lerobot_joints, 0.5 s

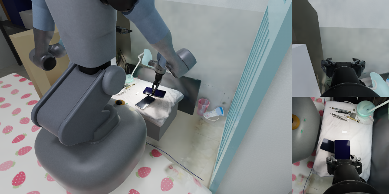R joints -32 63 -25 72 -32 -20 -63, 396 -120 139, -3 16 -99, 98 18 0, 79. L joints 72 -80 -32 -116 -9 24 6, 542 214 496, 96 -14 -24, -15 -99 0, 104. Camera -499 -594 905, 66 41 -63, 53 -85 1
{"right_j1.pos": -31.9, "right_j2.pos": 62.9, "right_j3.pos": -25.4, "right_j4.pos": 72.4, "right_j5.pos": -32.3, "right_j6.pos": -20.2, "right_j7.pos": -63.3, "right_grip.pos": 76, "left_j1.pos": 71.9, "left_j2.pos": -80.0, "left_j3.pos": -32.5, "left_j4.pos": -116.1, "left_j5.pos": -9.1, "left_j6.pos": 24.0, "left_j7.pos": 6.2, "left_grip.pos": 100}

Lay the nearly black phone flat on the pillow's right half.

{"right_j1.pos": -25.9, "right_j2.pos": 66.4, "right_j3.pos": -23.0, "right_j4.pos": 60.7, "right_j5.pos": -30.5, "right_j6.pos": -16.7, "right_j7.pos": -63.8, "right_grip.pos": 62, "left_j1.pos": 71.9, "left_j2.pos": -80.0, "left_j3.pos": -32.5, "left_j4.pos": -116.1, "left_j5.pos": -9.1, "left_j6.pos": 24.0, "left_j7.pos": 6.2, "left_grip.pos": 100}
